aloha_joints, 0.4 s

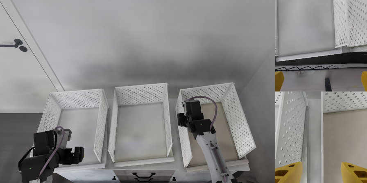R joints 9 106 102 -50 5 4, 478 -221 267, 59 0 -81, 4 -100 3, 46. L joints 12 76 98 -85 7 12, 271 319 354, 47 -2 -88, -2 -100 1, 94. Camera 18 -5 1155, 58 3 -82, 2 -100 -3
[0.210, 1.332, 1.707, -1.475, 0.116, 0.201, 1.00, 0.150, 1.846, 1.776, -0.876, 0.090, 0.073, 0.49]

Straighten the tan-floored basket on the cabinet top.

[0.210, 1.332, 1.707, -1.475, 0.117, 0.201, 1.00, 0.151, 1.841, 1.708, -0.814, 0.091, 0.073, 0.39]
